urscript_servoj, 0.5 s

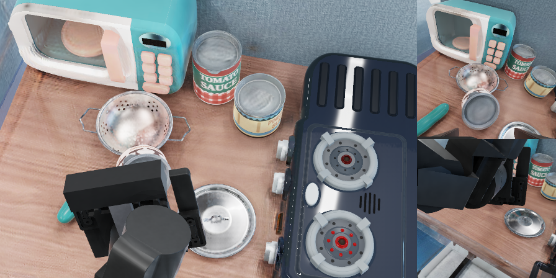R joints -23 51 16 7 -34 -26, 277 -30 70, 89 24 -39, 31 -94 14, 74. Camera -11 -161 793, 47 10 -88, 21 -98 0
servoj([-0.3965, 0.8880, 0.2729, 0.1142, -0.5955, -0.4547])
rq_move(0)

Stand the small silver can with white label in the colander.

servoj([-0.3358, 1.1779, 0.4214, 0.1275, -0.6309, -0.4581])
